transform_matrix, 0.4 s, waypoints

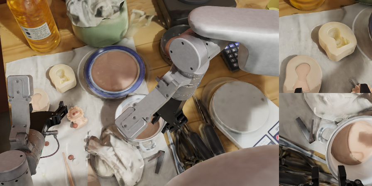R 324 -52 158, -10 21 -97, 86 50 2, 23. L 455 204 96, 78 -14 -61, -17 -98 1, 71. Camera 102 55 810, 42 -11 -90, -25 -97 0
right matrix: -0.493 0.864 -0.101 0.324 0.838 0.503 0.212 -0.052 0.234 0.020 -0.972 0.158; gripper: 0.023
left matrix: 0.601 -0.173 0.780 0.455 -0.096 -0.985 -0.145 0.204 0.793 0.012 -0.609 0.096; gripper: 0.071

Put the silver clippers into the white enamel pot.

right matrix: -0.792 0.610 -0.030 0.275 0.609 0.792 0.033 -0.041 0.044 0.008 -0.999 0.113; gripper: 0.022
